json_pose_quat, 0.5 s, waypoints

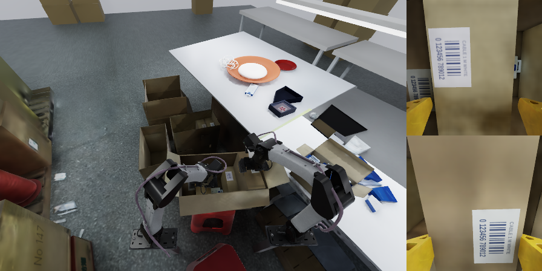R 286 -170 97, 13 4 -99, 7 -100 -3, 81. L 272 82 -33, 26 8 -96, 6 -100 -7, 94. Camera -111 65 869, 63 1 -77, -2 -100 -3
{"right": {"position": [0.286, -0.170, 0.097], "rotation": [0.017, -0.997, -0.034, -0.068], "gripper": 0.081}, "left": {"position": [0.272, 0.082, -0.033], "rotation": [0.038, -0.990, -0.023, -0.130], "gripper": 0.094}}

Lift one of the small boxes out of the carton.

{"right": {"position": [0.291, -0.169, 0.097], "rotation": [0.032, -0.996, -0.029, -0.077], "gripper": 0.076}, "left": {"position": [0.272, 0.086, -0.045], "rotation": [0.039, -0.991, -0.030, -0.128]}}
